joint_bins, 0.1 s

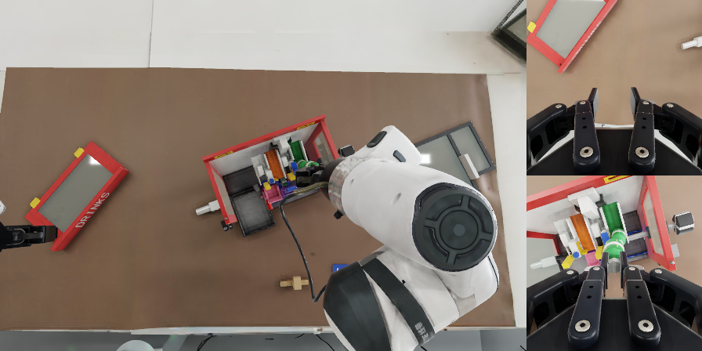R joints 32 -4 -2 -104 -4 119 28, 543 -99 333, 30 12 -94, 8 -99 -10, 14. L joints -13 -26 8 -117 4 93 -6, 421 419 341, 0 1 -100, 6 -100 0, 41. Camera 451 20 890, 14 -2 -99, 0 -100 2

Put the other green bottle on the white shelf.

128 130 128 126 128 132 129 1 128 128 128 128 128 128 128 119
